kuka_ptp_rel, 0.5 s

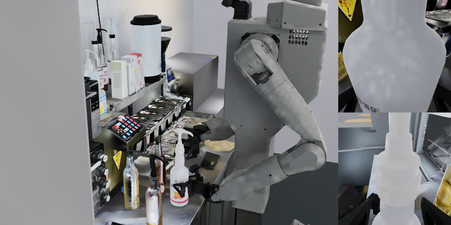R joints 12 -16 36 104 2 -2 45, 306 166 242, 10 98 -17, 100 -10 0, 61. L joints -42 4 3 -97 2 -28 23, 296 182 114, 92 -38 -13, -38 -92 0, 88. Camera -277 1739 1066, 36 -87 -34, -93 -38 0

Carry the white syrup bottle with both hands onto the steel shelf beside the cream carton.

R: PTP_REL {A1 -0.39, A2 0.53, A3 0.58, A4 -0.58, A5 0.36, A6 -0.15, A7 -0.57}
R: GRIP(21.5)
L: PTP_REL {A1 1.00, A2 -0.07, A3 -0.25, A4 0.84, A5 0.14, A6 -0.49, A7 -0.03}
L: GRIP(66.2)
